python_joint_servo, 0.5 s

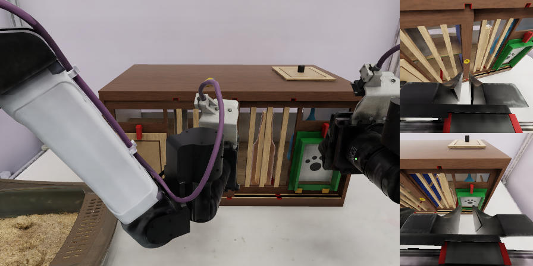R joints 25 53 17 33 23 0, 322 -235 200, 100 2 -3, 2 -100 2, 30. L joints -60 108 45 62 -46 -1, 336 -31 155, 97 -25 0, -25 -97 0, 18. Camera -145 6 425, 92 2 -40, 2 -100 0
right.servo_j([0.435, 0.920, 0.293, 0.583, 0.408, -0.004])
right.gripper.move(0.030)
left.servo_j([-1.047, 1.878, 0.788, 1.081, -0.795, -0.013])
left.gripper.move(0.018)

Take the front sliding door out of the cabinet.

right.servo_j([0.488, 0.924, 0.261, 0.552, 0.466, 0.048])
left.servo_j([-1.047, 1.811, 0.573, 1.236, -1.034, -0.009])
left.gripper.move(0.026)
